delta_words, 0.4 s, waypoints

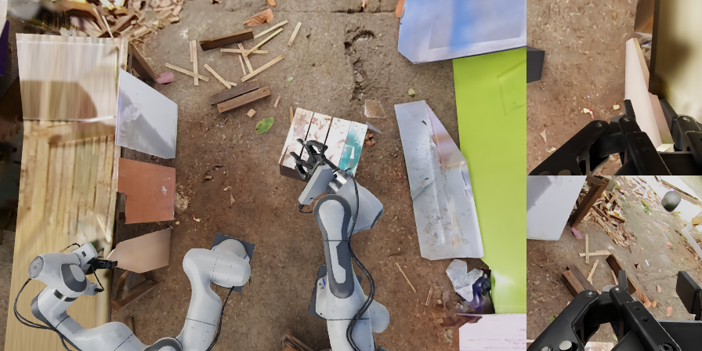R 50 1067 194, -64 38 67, 42 -56 71, 50. L -708 1335 -236, 20 97 -13, -98 21 4, 28. Camera 1794, -6 99 9, 100 6 0

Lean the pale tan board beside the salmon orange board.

R away 1 tipaway 0 close 1 L left 10 up 50 tipleft 1 close 1
